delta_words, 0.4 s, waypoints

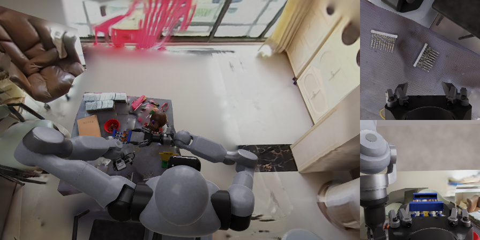R -269 1051 529, -100 0 8, 8 0 100, 71. L -319 1229 409, 0 100 2, -88 1 -48, 72. Camera 1291, 1 86 52, 100 -1 0

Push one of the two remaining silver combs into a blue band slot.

R right 0 close 16 L right 53 up 2 near 13 tipnear 1 cw 6 open 1
